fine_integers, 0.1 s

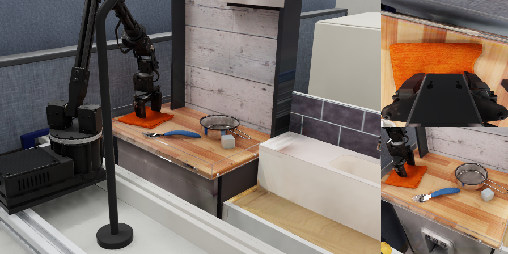R 302 183 21, 2 1 -100, 97 23 2, 52. Camera -348 -695 394, 63 69 -36, 74 -67 0
30165,18275,2069,19381,24586,356,5180

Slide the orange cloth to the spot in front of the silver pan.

30006,18177,1215,19504,24570,-4,5180
